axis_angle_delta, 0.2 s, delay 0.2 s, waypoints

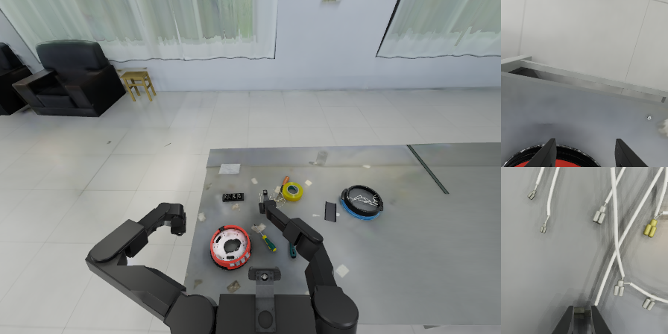R 630 -41 18, 43 6 -90, 16 -99 1, 11. L 392 416 188, -4 17 -98, 98 21 0, 39. Camera -91 21 1158, 69 3 -72, 2 -100 -2

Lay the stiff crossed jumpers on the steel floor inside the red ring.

right position: -3.7 1.8 0.9; rotation: 0.04 -0.31 0.95 2.2; gripper: 0.6
left position: 0.0 0.0 -0.1; rotation: 0.13 -0.98 0.17 0.2; gripper: 4.0
